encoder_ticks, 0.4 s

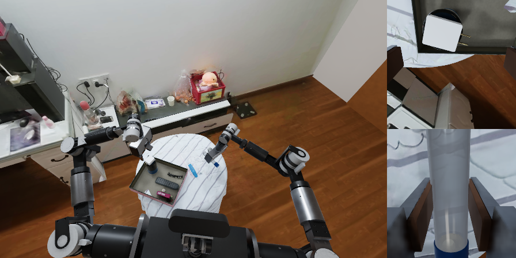R joints -5 92 8 -59 79 84 13, 559 -70 61, 11 13 -98, 73 -68 -1, 22. L joints -13 65 -16 -99 -106 109 26, 454 320 235, 0 0 -100, -97 25 0, 74. Camera -72 18 1165, 62 4 -78, 10 -99 3
1988,3097,2140,1379,2947,3009,2199,22,1899,2790,1871,925,846,3283,2345,74

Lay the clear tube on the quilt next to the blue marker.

1989,3106,2139,1379,2945,3010,2218,0,1899,2790,1871,925,846,3283,2345,74
